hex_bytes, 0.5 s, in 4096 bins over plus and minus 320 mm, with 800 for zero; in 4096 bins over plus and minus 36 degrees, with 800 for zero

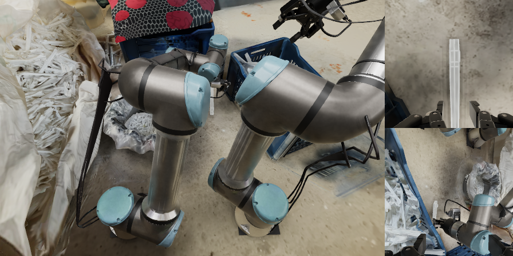R 307 477 667, -58 82 -1, -82 -58 -2, 88. L 113 885 756, 0 100 0, -100 0 5, 41. Camera 934, 1 85 53, 100 -1 0

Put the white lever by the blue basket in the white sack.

80080080080080080000980F7FF8807FB7FF7E3851
